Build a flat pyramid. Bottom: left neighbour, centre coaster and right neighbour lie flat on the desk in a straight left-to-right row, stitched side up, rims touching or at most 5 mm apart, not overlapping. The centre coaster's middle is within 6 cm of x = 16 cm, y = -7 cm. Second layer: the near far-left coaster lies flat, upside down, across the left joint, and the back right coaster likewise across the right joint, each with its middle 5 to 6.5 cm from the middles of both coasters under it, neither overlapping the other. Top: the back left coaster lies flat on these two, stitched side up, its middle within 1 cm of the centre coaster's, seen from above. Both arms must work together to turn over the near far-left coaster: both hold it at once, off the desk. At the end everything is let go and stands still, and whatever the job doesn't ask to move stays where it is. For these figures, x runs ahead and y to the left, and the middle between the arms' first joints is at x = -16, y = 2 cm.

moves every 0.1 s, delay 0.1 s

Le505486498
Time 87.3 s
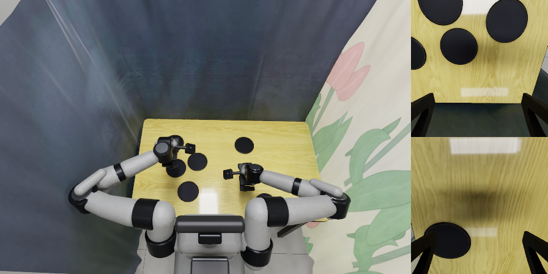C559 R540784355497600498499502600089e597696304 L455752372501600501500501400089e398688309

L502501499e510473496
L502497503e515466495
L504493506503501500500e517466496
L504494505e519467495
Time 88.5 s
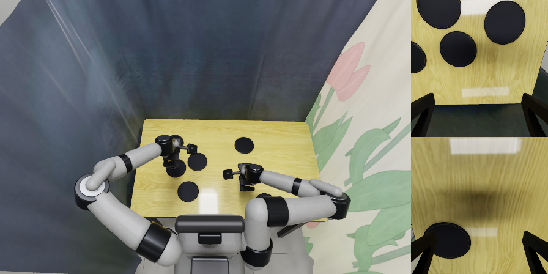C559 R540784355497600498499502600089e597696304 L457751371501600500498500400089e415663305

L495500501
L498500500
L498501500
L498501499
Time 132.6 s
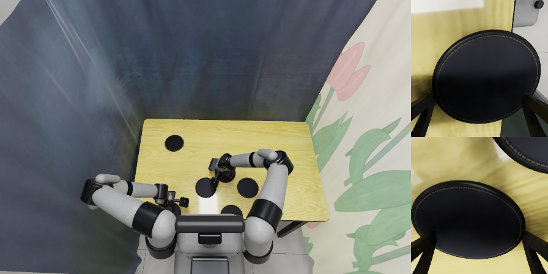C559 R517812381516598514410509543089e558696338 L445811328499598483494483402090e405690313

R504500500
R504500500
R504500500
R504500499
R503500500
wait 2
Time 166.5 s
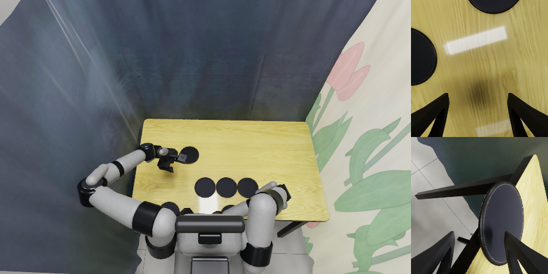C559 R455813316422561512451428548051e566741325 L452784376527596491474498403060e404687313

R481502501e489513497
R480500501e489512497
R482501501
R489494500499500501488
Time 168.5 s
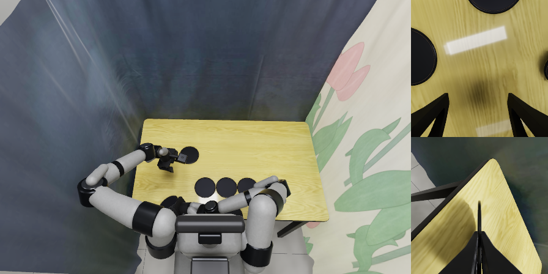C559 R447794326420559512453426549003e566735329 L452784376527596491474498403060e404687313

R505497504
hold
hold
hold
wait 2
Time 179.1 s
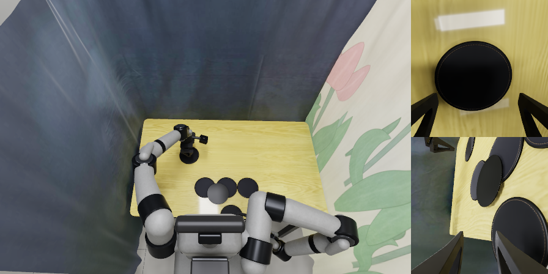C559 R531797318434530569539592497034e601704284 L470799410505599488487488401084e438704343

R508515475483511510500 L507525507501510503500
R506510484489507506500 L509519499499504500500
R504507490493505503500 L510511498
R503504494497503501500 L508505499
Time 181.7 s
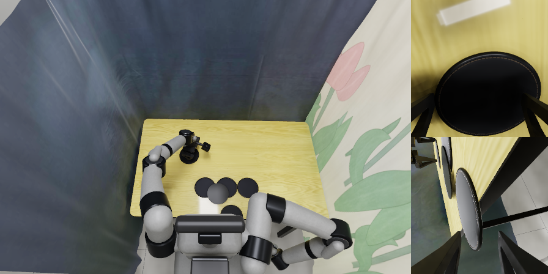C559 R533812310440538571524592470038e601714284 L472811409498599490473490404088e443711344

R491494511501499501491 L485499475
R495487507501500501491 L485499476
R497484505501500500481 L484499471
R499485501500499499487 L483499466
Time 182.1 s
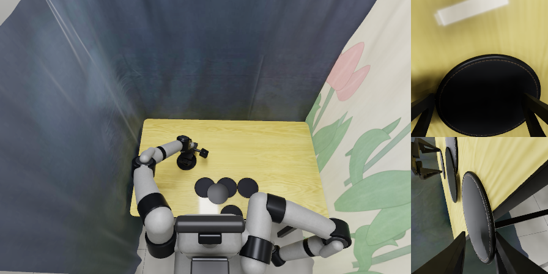C559 R530810313440537571523593471025e601714284 L469812399498600490473490404089e434707341

R499485504501499500479 L482499464
R499486506501500500486 L482499466
R498491503500500500495 L485499473
R499497502 L488499480
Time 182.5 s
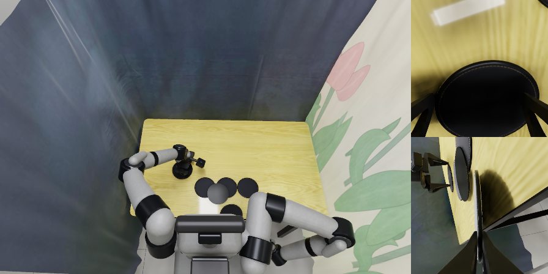C559 R530805314440537571523593471004e601710284 L464812385498599490473490404089e426702337

R500496503504495496500 L491499487
R500493504507492492497 L493499491
R500486507513487486497 L494499496
R500481511517482482497 L495499498
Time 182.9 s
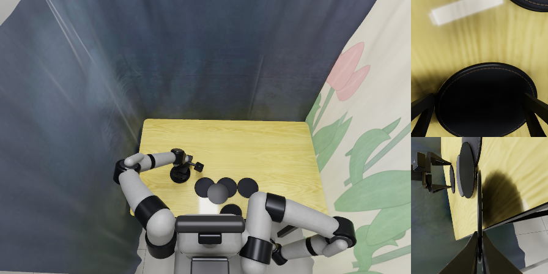C559 R529803314437537568532592479004e601707284 L462812380498599490473490404089e423700335

R501478516520479479497 L496499500
R502478518522479478497 L496499500
R502480518523479478497 L496499500
R502481518522479479497 L496499500
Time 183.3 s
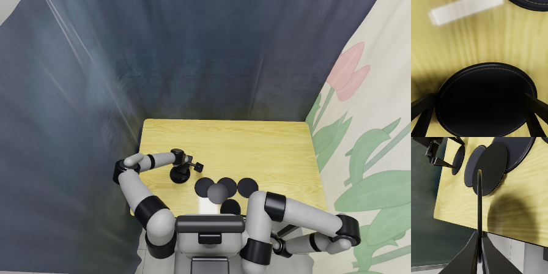C559 R529796319429540559558579517004e601699284 L462812380498599490473490404089e423700334

R503483520522479478497 L498499501
R503485521523479478497 L499500501
R503486523523478478497
R503487524523478478497
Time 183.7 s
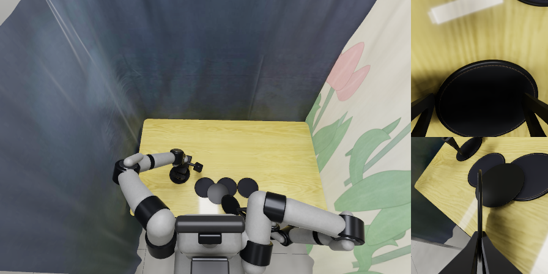C559 R530790324426546549567549556004e600692283 L461811380497599490474490404089e423700334

R504487525524479479497
R503489524524478480497
R503491524523478480497
R502492525522479481497
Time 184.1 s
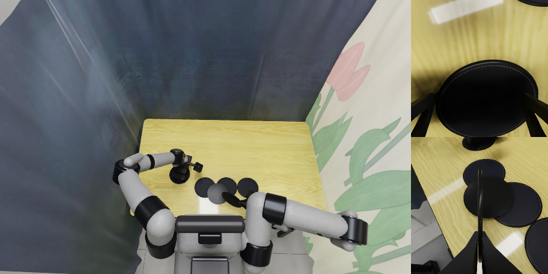C559 R532787332427554541553507585004e599688282 L461811380497599490474490404089e423700334

R500492524522479483497
R499493523521478484497
R501496523521479484497
R502498523521478484497
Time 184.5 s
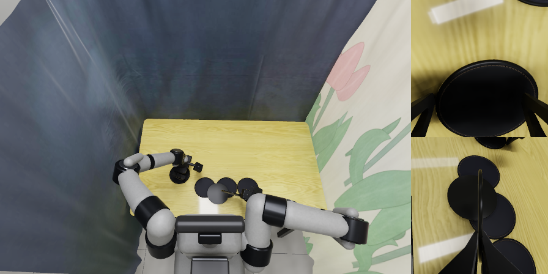C559 R532785340429561536523472593004e599687284 L461811380497599490474490404089e423700334

R503500522520478484497
R503499523520478484497
R502499523520478485497
R502500522520478485497
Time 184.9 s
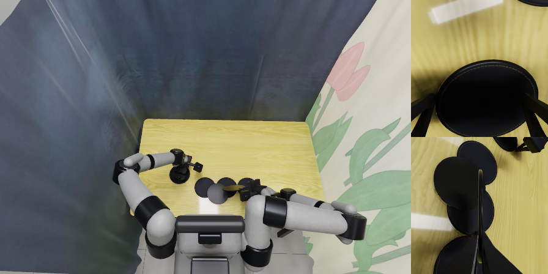C559 R534785348433567532486446583004e599688287 L461811380497599490474490404089e423700334

R502500522520478484497
R501499523520478484497
R501498522518480486497
R501498520516483488497
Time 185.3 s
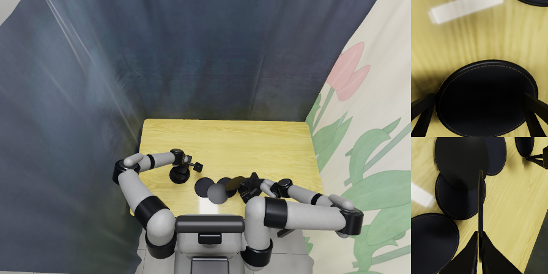C559 R536786355439573531450434557004e599689291 L461811380497599490474490404089e423700334

R500498514511488492497
R499498510507493496497
R499506507504497499497
R498513504
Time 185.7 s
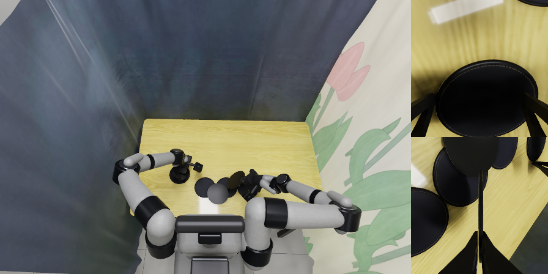C559 R537787359442575532437434541004e599690293 L461811380497599490474490404089e423700334

R498510503
R497505500
R498500501
R498500502
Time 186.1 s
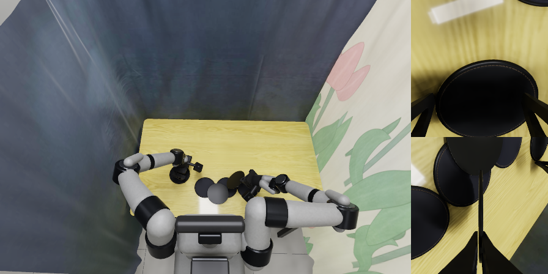C559 R537790360442575533437434540004e599692295 L461811380497599490474490404089e423700334

R498500502
R498500501
hold
hold
hold
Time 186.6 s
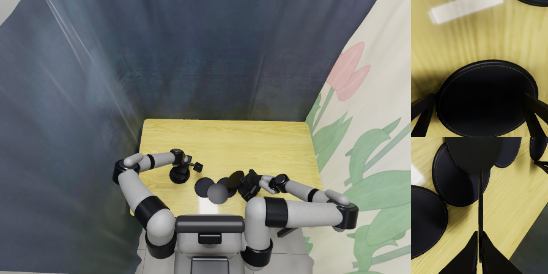C559 R536790360442574533436433539004e599692295 L461811380497599490474490404089e423700334

R501498500 L501498502
R502496500 L502497505
R502504500 L497496507500497500500
R501513499 L490495509500495500500
R501512499500499499514 L490495509500494499500
R498505498499499500509 L488496507499493500500
R504508497499500500519 L491500502499495500500
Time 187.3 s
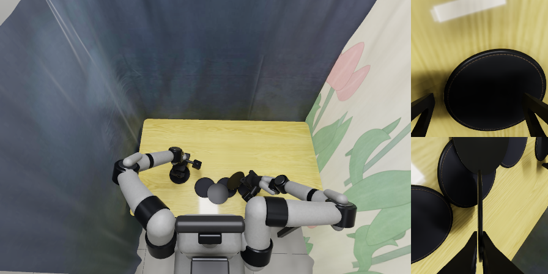C559 R537793360442575533436433538009e599694296 L459810383498600491479491403089e422700334

R510516494499500499511 L497503499
R512524492499500498519 L500505497
R509525492499500498513 L500505496
R506525494498500499517 L497502490
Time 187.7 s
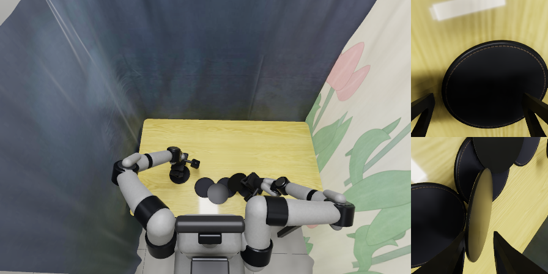C559 R541799359444576533435435538031e599697297 L457811383498600490481490402089e421700334

R503524494498500499511 L496501484
R511512490499500500506 L493500471498500500500
R519501486 L491499463
R522486485497503497500 L488499456497499501500
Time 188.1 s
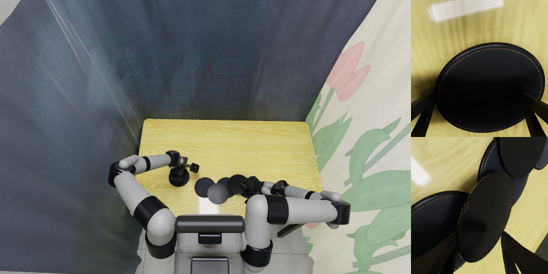C559 R543805357443576532435435538044e599699298 L456811375499599490481490402089e418699331

R519475485494507494500 L487498455497499501500
R494471493489513492505 L487499453497499501500
R477476501486519489505 L487498454498498501500
R463488503484521488513 L488498454497498501500
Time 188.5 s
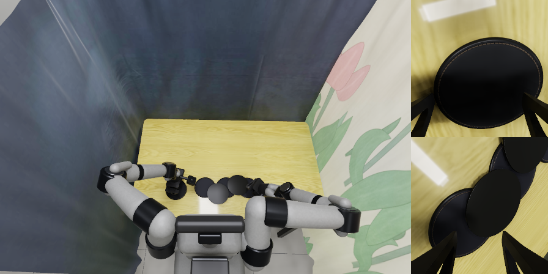C559 R547799352456585529436447556047e599692293 L452811357498599488481487403090e413694325

R458499501482521488511 L488499453496499501500
R455504503481520489516 L488499457
R451504502481519490511 L489499459
R448503503482519490516 L491499469
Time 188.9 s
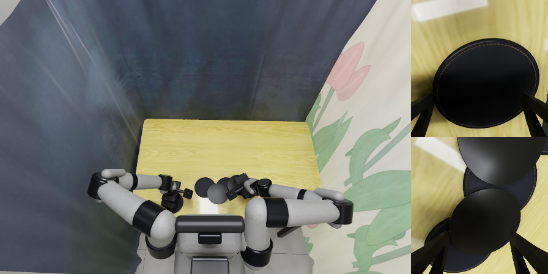C559 R533799353481597516452476584065e596697301 L448811340498599484481484403090e408691318

R447504502482519490512 L493499477
R447505498482518491516 L495500485
R452507499482518491510 L496500489
R466513498488511495507 L497500492
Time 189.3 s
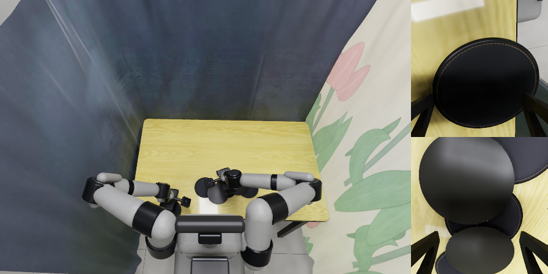C559 R515800356499600496478503597085e584712322 L447811331498599484482484403090e406690315

R478518497493504498500 L497500491
R494517494496502499500 L498500493
R500511495497501499500 L498500496
R500506497 L498500498e495504495
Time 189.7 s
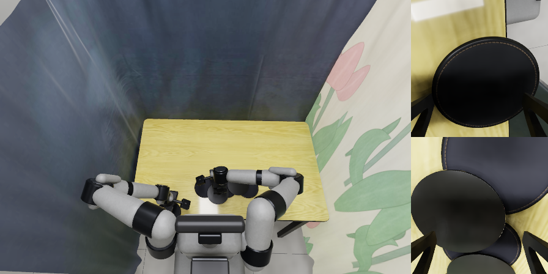C559 R508806357502599489486512598089e575720330 L446811329498599484482484403090e405690314

R499505497 L498500499e495504494
R500504497 L499500497
R500502497
R499501498
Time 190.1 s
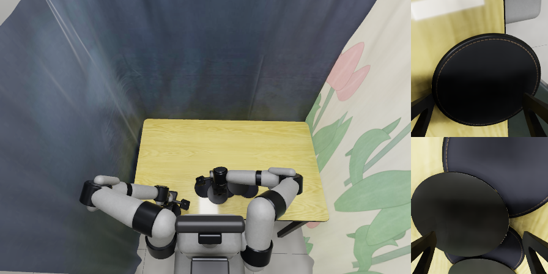C559 R508807356502599488486513598089e574721330 L445811328497599484482484403090e404691312

R499501498
R499501498
R500501498
R500501498
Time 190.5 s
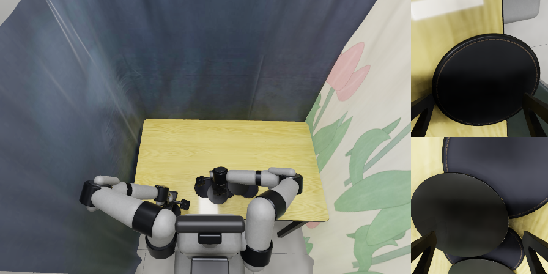C559 R508807356502599488486513598089e574721330 L446811328497599484482484403090e404691312

R500501498
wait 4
R500505498
R501510497
R501508493
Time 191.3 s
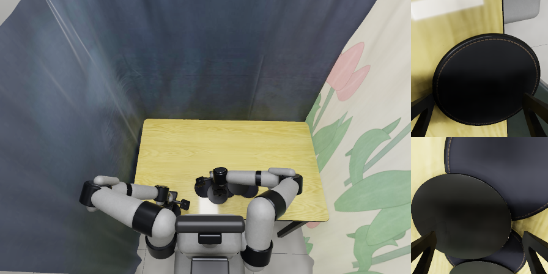C559 R508808355502599487486513598089e574722330 L446811328497599484482484403090e404691312

R501503491
R502500489
R503500485
R505500483
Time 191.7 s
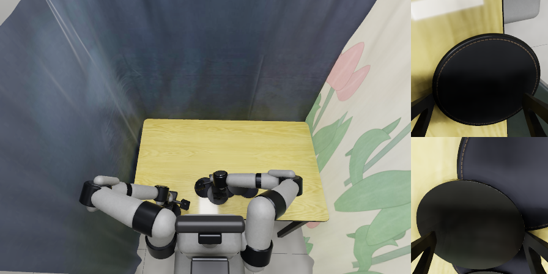C559 R508810351501599487485513598089e575723329 L446811328497599484482484403090e404691312

R506500479
R506500476
R506500476
R506500477
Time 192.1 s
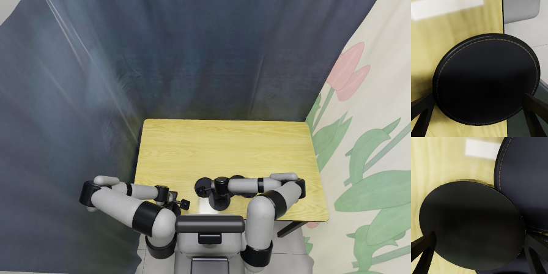C559 R509810343501599487485513598089e577724326 L446811328497599484482484403090e404691312

R506500477
R506500482
R505500487
R503500494
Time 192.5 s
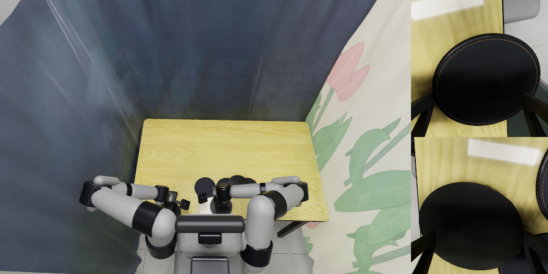C559 R511810335501599487485513598089e580725324 L446811328497599484482484403090e404691312

R502499499
R501498502
R501498502
R501498502
R501498502
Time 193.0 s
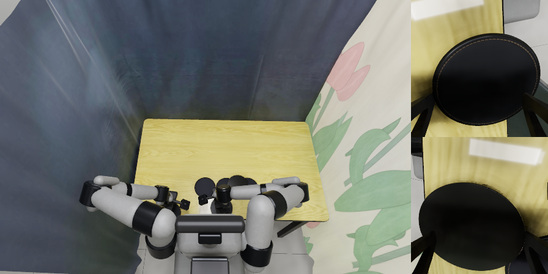C559 R511811333501599486485514598089e580726323 L446811328497599484482484403090e404691312

R501499502
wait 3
L501499505
L502498509
R500499502 L500491514500500499500
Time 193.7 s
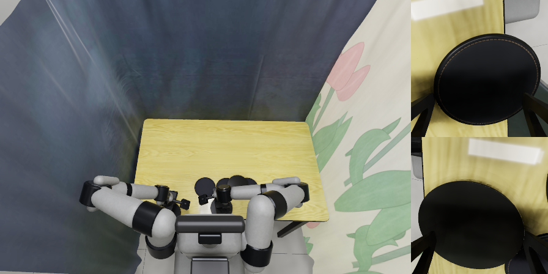C559 R511810334502599487485513598089e580725323 L446810329497599484482484403090e404690312

R499498505 L498484516500500498500
R498499503500493500500 L496474532502501494500
R498500502500486500500 L493468544504501491500
R499500501500484500500 L495468553505500491490
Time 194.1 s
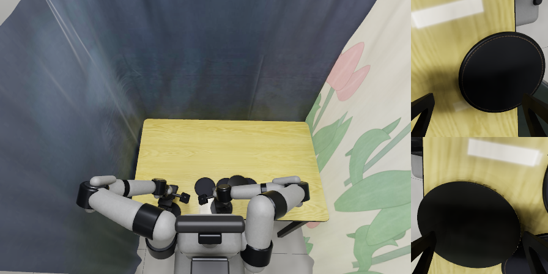C559 R511810334502599487480513597089e580724324 L447804337504599483479484404090e404686310

R498500502500485500500 L502471553504500490490
R498502502500491500500 L509475552503501489486
R500505500499496499500 L513476551502502490491
R502504494e498498501 L514479548502502491487
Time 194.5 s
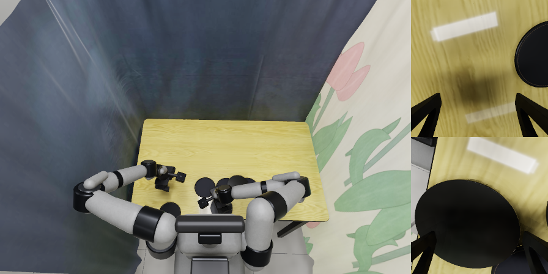C559 R511810335503599488465512593089e579719326 L447792359517598489477493403073e404682308

R504502487 L516481543501502490493
R505500485 L511488529500501492493
R506501482 L507493519500500495500
R507501485 L506498507
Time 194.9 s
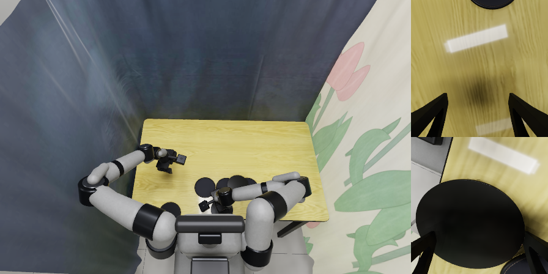C559 R512811331504599488463513592090e580718325 L451784376527596492475499403061e405684313

R506501486 L505501500
R505500489 L503500500
R504501490 L502500500
R502501494 L502499500
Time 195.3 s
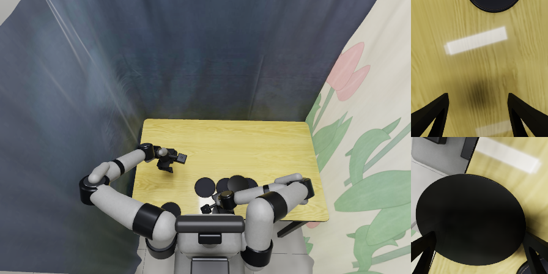C559 R514811327504599488463513592090e581717324 L452784376528596491475498403060e405685314

R501501496 L502499500
R500501498 L502500500
R500501497
R500501498
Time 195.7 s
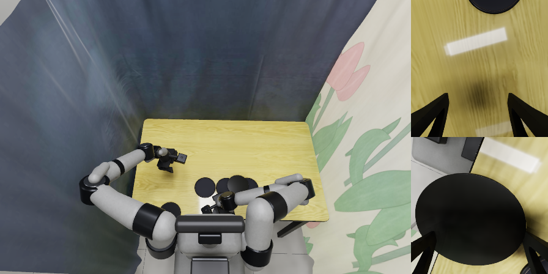C559 R515811326504599488464513592090e581717323 L452784376528595491475498403060e406685314

R500501498
R500501498
R500500498
hold
hold
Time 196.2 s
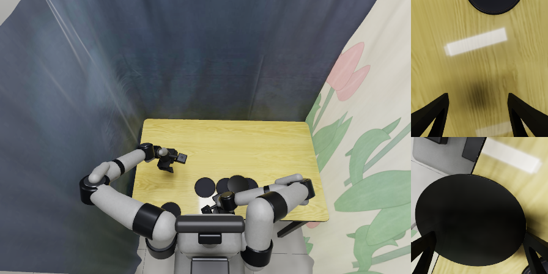C559 R515811325504599488464513592090e582717323 L452784376529595491475498403060e406685314

hold
R498499504
R497498508
R498492507499505503500
R497485506497510505500
R502484500494519509500
R505486493492526513500
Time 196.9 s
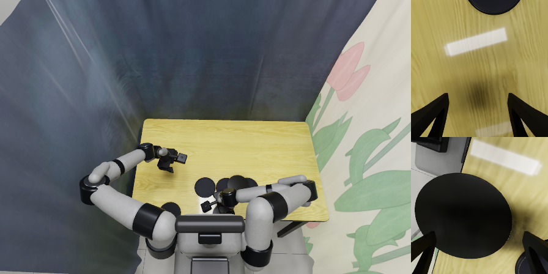C559 R513807328497599485472514595090e585717320 L452784376529595491475498403060e406685314

R510492490491529513500
R510496486489529513500e526496462
R508499486489528514494e521488467
R509498490490528514494
